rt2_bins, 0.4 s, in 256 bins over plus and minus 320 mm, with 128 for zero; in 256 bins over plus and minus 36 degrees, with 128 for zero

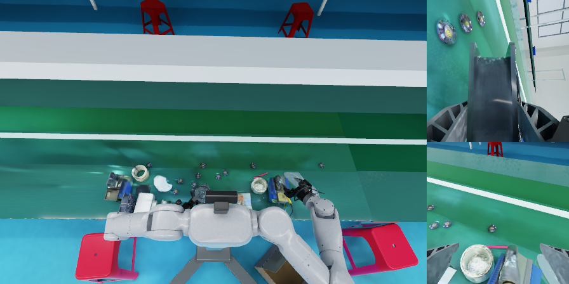R 257 -397 297, 76 32 -57, 38 -92 -1, 82. L 215 108 97, 74 -58 -33, 18 -31 93, 40. Camera -119 41 1436, 48 -2 -88, 0 -100 2

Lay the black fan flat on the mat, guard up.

0 128 128 128 128 128 128 2 128 130 128 130 127 131 255
